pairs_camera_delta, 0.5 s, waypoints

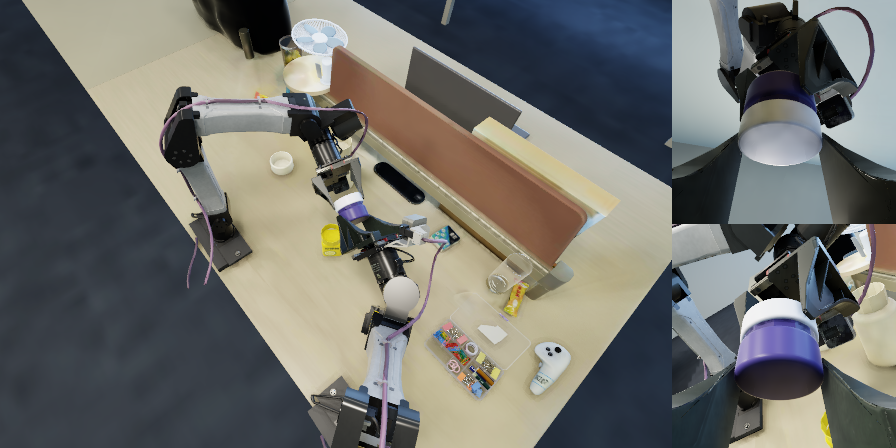R 36 -13 687, -35 -91 20, 76 -16 62, 59. L 23 -50 694, 37 91 -17, 93 -37 4, 60. Camera 877, -1 -51 -86

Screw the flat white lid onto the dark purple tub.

R: position x=+0 y=+0 z=+0 rotation rx=-0.1 ry=-0.1 rz=-0.9 grip=-41 | L: position x=+3 y=+0 z=+0 rotation rx=-0.8 ry=-0.1 rz=-0.3 grip=-41
